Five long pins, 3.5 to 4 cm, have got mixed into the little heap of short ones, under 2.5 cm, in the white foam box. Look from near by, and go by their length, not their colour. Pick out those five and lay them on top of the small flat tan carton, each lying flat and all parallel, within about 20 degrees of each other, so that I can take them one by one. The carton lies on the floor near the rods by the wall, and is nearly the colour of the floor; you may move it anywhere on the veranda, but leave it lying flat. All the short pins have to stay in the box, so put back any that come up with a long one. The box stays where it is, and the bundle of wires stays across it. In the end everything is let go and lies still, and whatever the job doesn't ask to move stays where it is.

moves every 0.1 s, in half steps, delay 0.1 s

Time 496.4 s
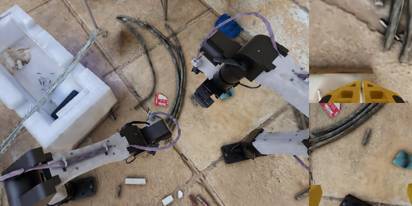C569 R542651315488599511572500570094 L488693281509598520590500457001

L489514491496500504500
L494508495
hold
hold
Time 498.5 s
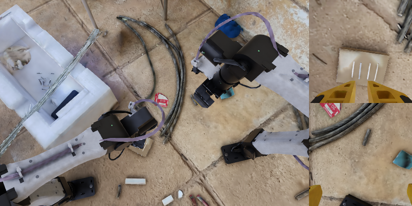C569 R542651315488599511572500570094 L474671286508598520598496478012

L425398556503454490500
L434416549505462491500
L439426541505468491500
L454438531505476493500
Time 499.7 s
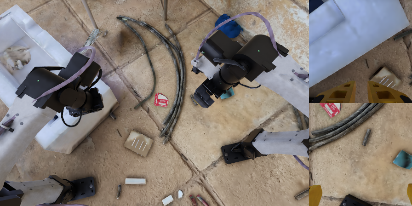C569 R542651315488599511572500570094 L442649304498598519595496532012

L446472534502478500500
L436472535502476500500
L425470542504472502500
L442474532504480502500
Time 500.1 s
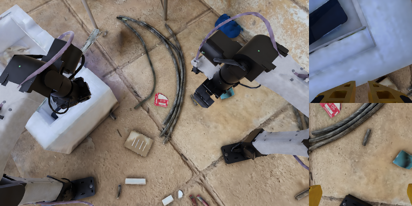C569 R542651315488599511572500570094 L432646310495598517589497545012

L442478532502480502500
L432480534502476504500
L419482543502472504500
L438484531504478504500
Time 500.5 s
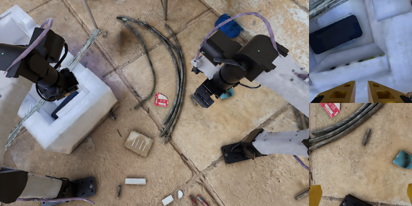C569 R542651315488599511572500570094 L422645316492599514582498557012

L436488531503478506500
L430490534503476506500
L415492541501470508500
L430492528501476508500
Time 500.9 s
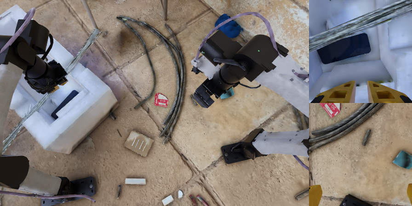C569 R542651315488599511572500570094 L412646322490599512574499567012

L434498529501476508500
L430504530503474508500
L417510535501468510500
L431508526501474510500
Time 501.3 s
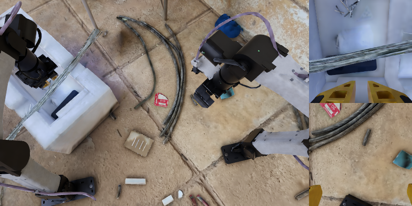C569 R542651315488599511572500570094 L402649326487599509564502577012

L437514527503474510500
L434520529505472511500
L426530534505468511500
L439524523503474510500
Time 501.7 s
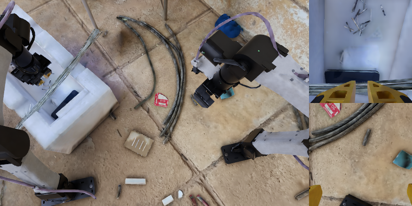C569 R542651315488599511572500570094 L393656331483598506553504585012

L445530520503472510500
L450538518503470510500
L446552516501466512500
L455546503495472509500
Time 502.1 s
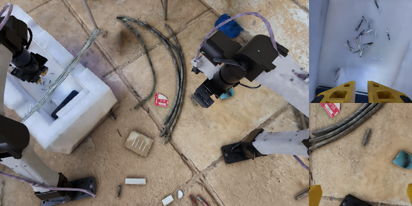C569 R542651315488599511572500570094 L386663336480598506541503591012

L464544498495476509500
L468538498499478510500
L468538498499480508500
L470536495497482508500
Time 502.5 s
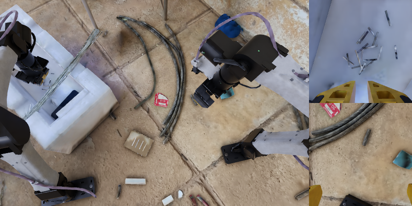C569 R542651315488599511572500570094 L383670337478597503531504595012

L472530495497484508500
L479518494497488508500
L481514492495492507500
L483514492493494505500
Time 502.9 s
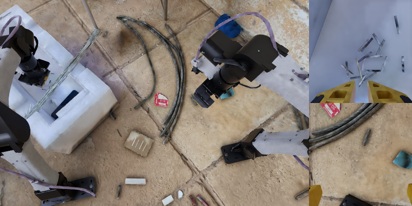C569 R542651315488599511572500570094 L382674337477597501526505596012

L483520492493496505500
L485520494491496505500
L485518492491496505500
L485512494493496505500
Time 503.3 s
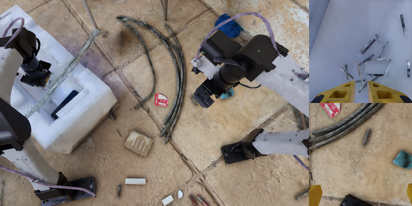C569 R542651315488599511572500570094 L381678337477597498525508596012

L485502494497496506500
L485496494499498506500
L485494494499498506500
L485494494497498506500
L485494494499498506500
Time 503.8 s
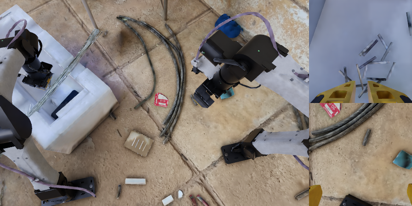C569 R542651315488599511572500570094 L381679336477597497525509596012

L486494496
L490494497
L496494498
L498496500
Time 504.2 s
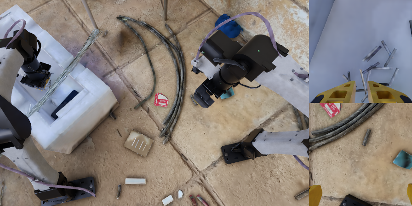C569 R542651315488599511572500570094 L379678336475597496524510597012

L500496500
L502496500
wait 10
L502500500
L502500500498500498500
L502506498
L500508502
L502512502498500498500
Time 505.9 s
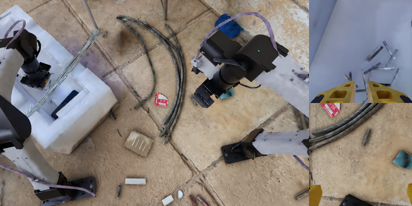C569 R542651315488599511572500570094 L379678336475597496524510597012

L502516498494500497500
L502522498494500497500
L502526502494500497500
L502532500492500497500
L502538498490500497500
L502536498490500497500
L502534498490500497500
L502528500492500497500
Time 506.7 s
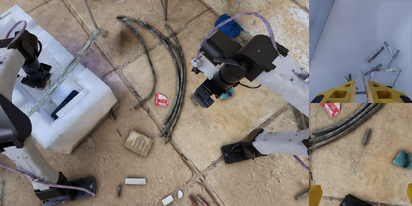C569 R542651315488599511572500570094 L379680335475597494524512596012

L502526502494500497500
L502524502
L502524502
L502520502
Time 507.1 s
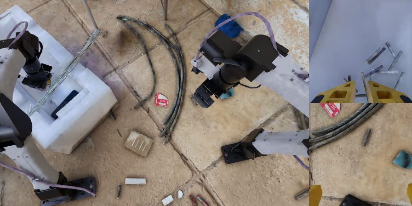C569 R542651315488599511572500570094 L379681335475597493524513596012

L502518500
L502516498
L502516498
L502516498
L502514498496500498489
